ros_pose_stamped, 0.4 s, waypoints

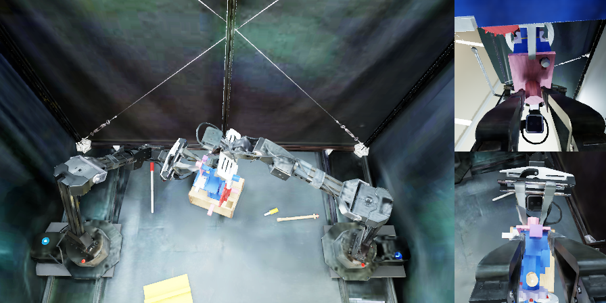R 223 53 322, 20 67 -72, 97 -26 2, 24. L 232 88 259, -34 -90 28, 94 -35 2, 17. Camera -214 21 1231, 45 -3 -89, 0 -100 3
right_pose: {position: {x: 0.2225, y: 0.0527, z: 0.3219}, orientation: {x: -0.732, y: -0.568, z: -0.306, w: 0.220}}
right_gripper: {position: 0.0245}
left_pose: {position: {x: 0.2323, y: 0.0880, z: 0.2594}, orientation: {x: 0.497, y: 0.337, z: -0.653, w: 0.462}}
left_gripper: {position: 0.0174}

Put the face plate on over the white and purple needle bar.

right_pose: {position: {x: 0.2225, y: 0.0526, z: 0.3216}, orientation: {x: -0.732, y: -0.569, z: -0.306, w: 0.220}}
right_gripper: {position: 0.0261}
left_pose: {position: {x: 0.2343, y: 0.0865, z: 0.2642}, orientation: {x: 0.499, y: 0.341, z: -0.651, w: 0.459}}
left_gripper: {position: 0.0022}
